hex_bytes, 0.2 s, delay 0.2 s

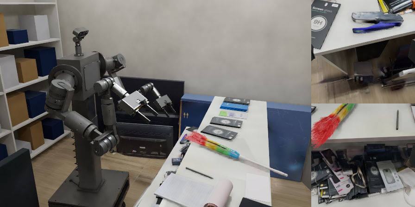R -21 562 1331, 77 54 -33, -39 0 -92, 96. L 132 876 2144, 58 71 -40, -56 0 -83, 96. Base. Camera 1054, 0 34 94, 100 0 0

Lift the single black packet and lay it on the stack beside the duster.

80080080080080080000080080080080080080000B881800822
